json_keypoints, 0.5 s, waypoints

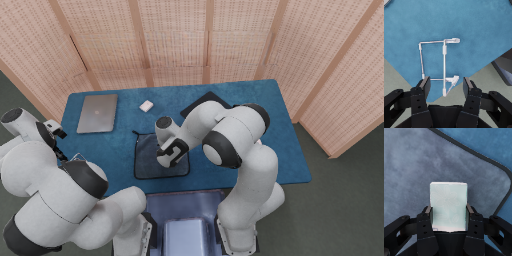R 345 62 61, 0 1 -100, -89 -46 0, 44. L 286 545 241, 0 0 -100, -62 -78 0, 51. Camera -183 -26 1176, 53 -3 -85, -6 -100 0
{"right": {"points": [344.6, 61.3, 181.5, 373.2, 77.0, 61.6, 316.5, 47.4, 61.3]}, "left": {"points": [285.8, 544.3, 361.4, 264.0, 516.9, 241.3, 308.1, 572.3, 241.5]}}

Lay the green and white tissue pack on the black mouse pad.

{"right": {"points": [342.3, 56.3, 187.8, 352.1, 62.0, 67.8, 331.0, 50.9, 67.9]}, "left": {"points": [285.8, 544.2, 361.3, 264.0, 516.9, 241.2, 308.0, 572.2, 241.4]}}
